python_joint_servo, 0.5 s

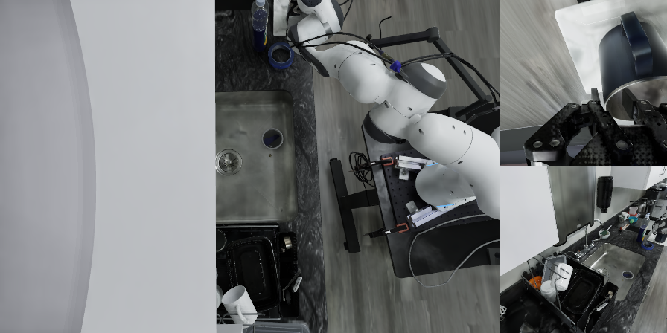R joints -27 73 -52 -73 32 146 44, 327 -763 97, -21 -50 -84, 91 -40 1, 35. Camera 667 31 1205, -1 -18 -98, -99 15 -1
arm.servo_j([-0.476, 1.266, -0.899, -1.281, 0.564, 2.549, 0.775])
arm.gripper.move(0.035)

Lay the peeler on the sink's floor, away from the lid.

arm.servo_j([-0.465, 1.245, -0.911, -1.284, 0.554, 2.525, 0.774])
